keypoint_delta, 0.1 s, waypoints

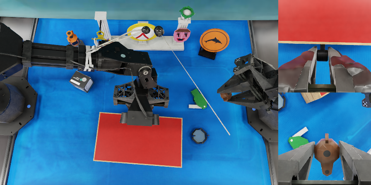R 223 482 137, -60 79 -8, -71 -48 52, 30. L 2 600 117, -2 94 -35, -100 -1 5, 13. Camera 687, -1 96 28, 100 1 0

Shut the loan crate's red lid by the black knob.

R500500500478485515521514484 L500501500469501504531502500
